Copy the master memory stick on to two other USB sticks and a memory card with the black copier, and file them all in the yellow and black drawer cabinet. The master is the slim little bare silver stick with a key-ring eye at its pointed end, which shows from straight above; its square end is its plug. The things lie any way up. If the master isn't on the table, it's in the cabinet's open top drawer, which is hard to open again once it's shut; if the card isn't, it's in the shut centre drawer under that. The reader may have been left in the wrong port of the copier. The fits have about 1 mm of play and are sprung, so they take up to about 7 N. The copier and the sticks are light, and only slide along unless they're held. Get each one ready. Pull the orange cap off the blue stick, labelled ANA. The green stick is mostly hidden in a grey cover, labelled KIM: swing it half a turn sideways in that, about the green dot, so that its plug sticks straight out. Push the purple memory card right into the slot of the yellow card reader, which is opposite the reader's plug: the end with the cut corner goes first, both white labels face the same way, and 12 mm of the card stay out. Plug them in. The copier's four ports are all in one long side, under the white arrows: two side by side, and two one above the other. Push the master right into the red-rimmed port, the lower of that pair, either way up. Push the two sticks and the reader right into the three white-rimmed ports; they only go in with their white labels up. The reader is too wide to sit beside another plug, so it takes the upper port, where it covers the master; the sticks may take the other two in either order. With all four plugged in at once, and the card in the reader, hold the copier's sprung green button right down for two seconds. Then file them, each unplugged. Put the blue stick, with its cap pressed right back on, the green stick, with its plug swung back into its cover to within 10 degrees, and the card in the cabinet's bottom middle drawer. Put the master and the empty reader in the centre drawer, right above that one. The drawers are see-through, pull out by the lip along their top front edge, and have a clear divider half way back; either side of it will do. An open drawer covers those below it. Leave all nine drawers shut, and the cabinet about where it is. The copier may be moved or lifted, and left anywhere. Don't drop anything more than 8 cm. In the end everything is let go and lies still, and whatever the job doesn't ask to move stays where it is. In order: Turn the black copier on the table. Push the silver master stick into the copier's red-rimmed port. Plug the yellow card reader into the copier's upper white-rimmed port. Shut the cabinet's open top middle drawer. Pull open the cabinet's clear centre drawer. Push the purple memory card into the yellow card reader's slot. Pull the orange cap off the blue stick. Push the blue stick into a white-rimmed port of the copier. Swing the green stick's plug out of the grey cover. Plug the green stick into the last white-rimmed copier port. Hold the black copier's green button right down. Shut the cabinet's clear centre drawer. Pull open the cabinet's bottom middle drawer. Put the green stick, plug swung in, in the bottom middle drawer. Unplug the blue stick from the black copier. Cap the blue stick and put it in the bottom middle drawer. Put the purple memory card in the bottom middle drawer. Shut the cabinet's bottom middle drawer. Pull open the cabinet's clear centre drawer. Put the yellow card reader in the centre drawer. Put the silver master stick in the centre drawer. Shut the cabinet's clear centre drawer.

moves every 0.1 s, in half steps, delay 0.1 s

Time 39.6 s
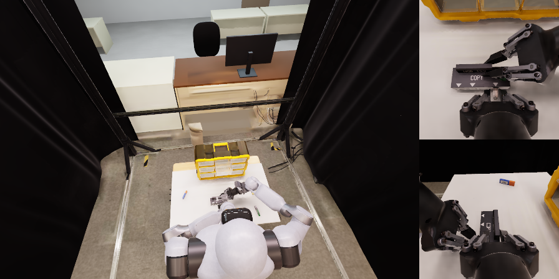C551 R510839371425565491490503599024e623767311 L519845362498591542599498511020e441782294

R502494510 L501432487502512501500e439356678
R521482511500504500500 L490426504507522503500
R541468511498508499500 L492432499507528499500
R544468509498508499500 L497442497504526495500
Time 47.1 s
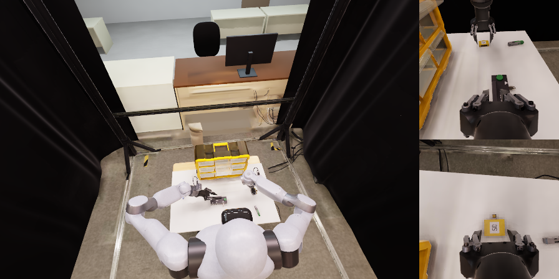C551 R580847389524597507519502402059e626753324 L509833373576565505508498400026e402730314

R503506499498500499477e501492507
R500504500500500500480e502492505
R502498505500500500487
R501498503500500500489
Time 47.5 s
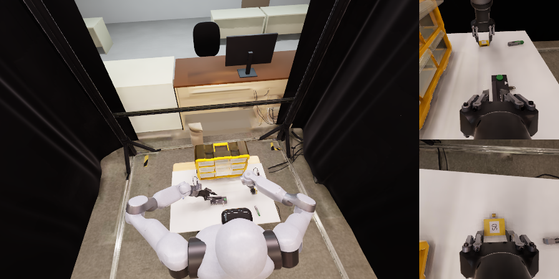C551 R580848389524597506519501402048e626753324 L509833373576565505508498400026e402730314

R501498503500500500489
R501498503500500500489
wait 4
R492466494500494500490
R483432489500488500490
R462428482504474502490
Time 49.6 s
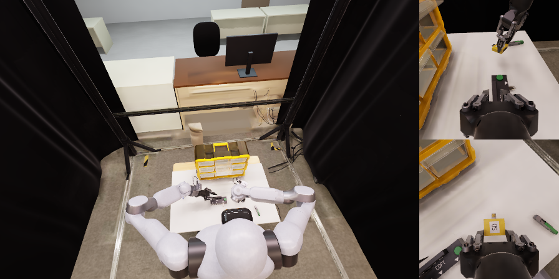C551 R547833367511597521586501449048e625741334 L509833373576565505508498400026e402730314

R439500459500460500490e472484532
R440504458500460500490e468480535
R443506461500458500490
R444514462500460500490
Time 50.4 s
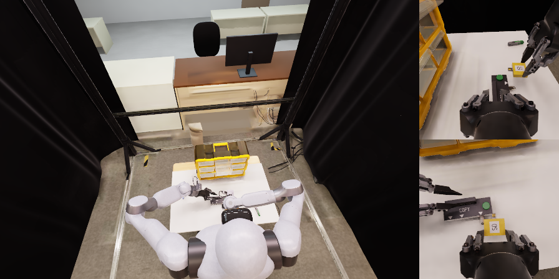C551 R525836353499597524600502499048e614740343 L509833373576565505508498400026e402730314

R484518487500488500490
R485514489500490500490
R489514489500492500490e485492511
R489512491500492500490e484490513
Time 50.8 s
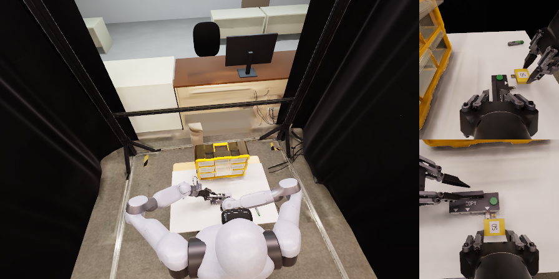C551 R523839351497597524600502505048e611739345 L509833373576565505508498400026e402730314

R492510494500492500490
R490510492500492500490
R490510494500494500490
R493508495
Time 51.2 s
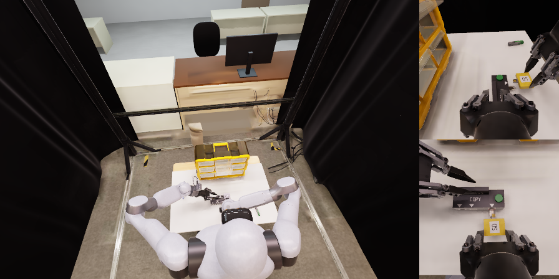C551 R521841350496597524599502511048e609738346 L509833373576565505508498400026e402730314

R499504497e493494506
R499502497e496494505
hold
hold
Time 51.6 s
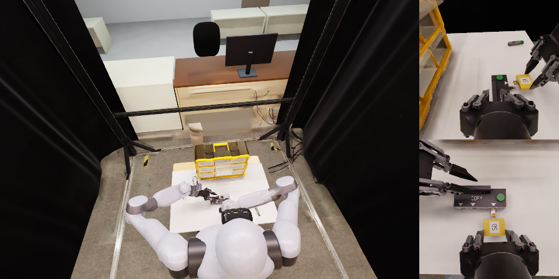C551 R521841349496597524599502511048e608738347 L509833373576565505508498400026e402731314

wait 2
R497504501500504500490 L509508499500496500500
R498506504500506500490 L517516501
R499508502500506500490 L521518496498498499500
R499506502 L515514500
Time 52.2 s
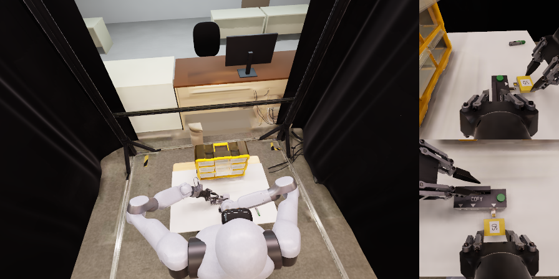C551 R520842350496597524600502508048e607738347 L512835373576565506510498401026e403732315

R497504501498504499490 L506510502
R498500504e492488510 L506508502500498500494
R500500506e494484510 L507510503500498500494
R500500511 L510510502500498500495
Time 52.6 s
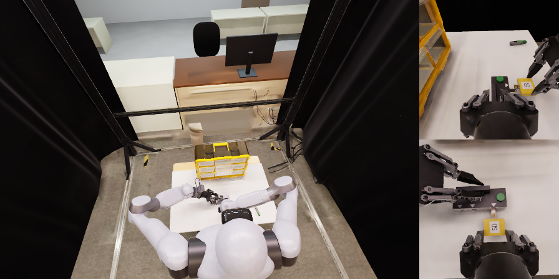C551 R520843350497597523600502506048e606738348 L514837373576565507511498401023e405733316

R501500509 L511510505
R500500504 L506508502
L501504503500500500486
L498500504500500500486
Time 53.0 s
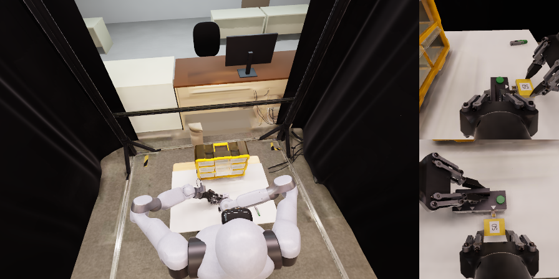C551 R520843351497597524600501506048e606737348 L516838373576565507511498401016e406735316

L498500504500500500491
L499500502500500500495
L499500502500500500494
L499500502500500500494
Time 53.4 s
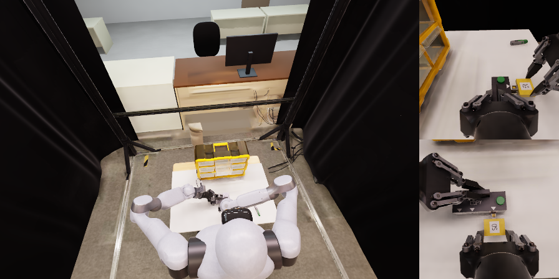C551 R520843352497597524600501506048e606737348 L515838373576565507511498401013e406735316

hold
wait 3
R500500504
R500500506
R498500510
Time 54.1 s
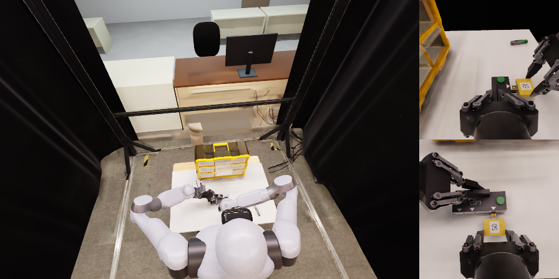C551 R520843352497597524600501506048e606737348 L515838373576565507511498401013e406735316

R498498510
R497498512
R495498511
R497498512
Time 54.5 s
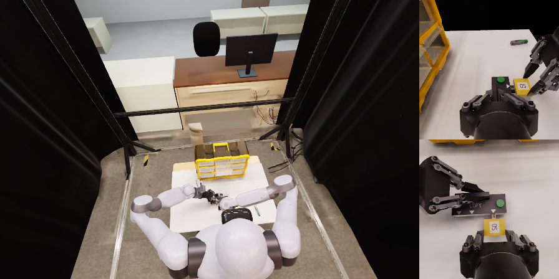C551 R520843354497597523600501506048e606737349 L515838373576565507511498401013e406735316

R497498512
R498498510
R499498508e496490505
R498498506e496492505
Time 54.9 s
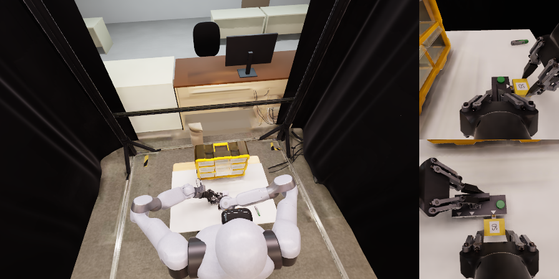C551 R520843355497597523600501506048e605736349 L515838374576565507511498401013e406735316

R498498504
hold
hold
hold
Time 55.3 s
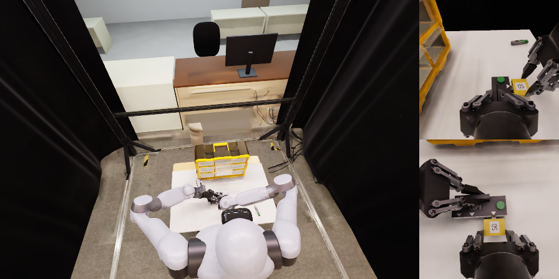C551 R520843355497597523600501506048e605736349 L515838373576565507511498401013e406735316

R499500508
R499500513
R498500516
R499498519
R498498514
R499498508
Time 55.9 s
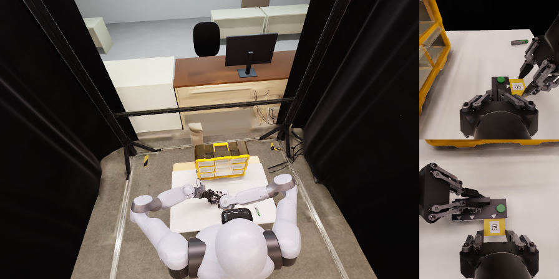C551 R519843357497597523600501507048e605735349 L515838374576565507511498401013e406735316

R501498507
R501498507
R500498506
R500498506
R500498506
R500498506
R500500504
R500500504
R500500504
R500500504
R500498504
R500498504
R500500504
R500500504
R500500504
hold
R500498504
R501498507
R501500507
R500500506
R500498506 L502500496
